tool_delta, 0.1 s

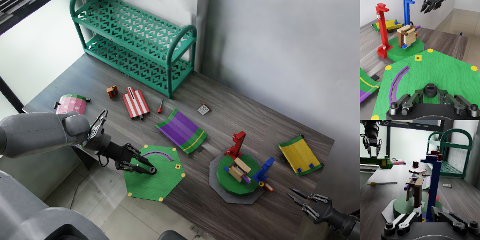R 366 946 292, -73 25 63, 63 -12 77, 19. L -102 934 369, 80 57 -21, -22 -7 -97, 26. Camera 1073, 0 86 52, 100 0 0

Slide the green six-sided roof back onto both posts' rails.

R497513488505501508501 L525506517492501505474
